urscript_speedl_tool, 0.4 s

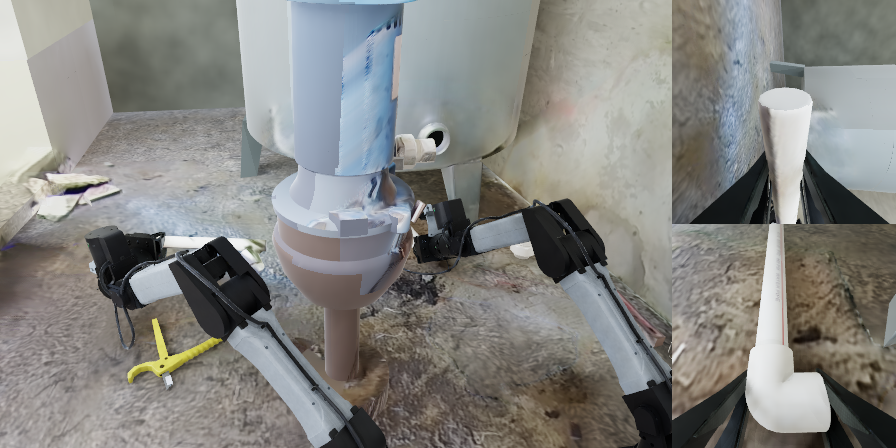R 230 724 1137, -22 57 79, 96 -1 27, 55. L -375 592 954, 14 12 98, 3 -99 11, 25. Camera 748, 0 50 87, 100 0 0

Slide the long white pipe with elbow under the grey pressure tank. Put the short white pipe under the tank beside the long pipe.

speedl(in_tool([0.019, 0.032, 0.070, -0.09, -0.01, 0.04]), a=5) # right
rq_move(219) # right
speedl(in_tool([-0.029, -0.005, 0.070, -0.17, -0.14, -0.16]), a=5) # left
rq_move(255) # left
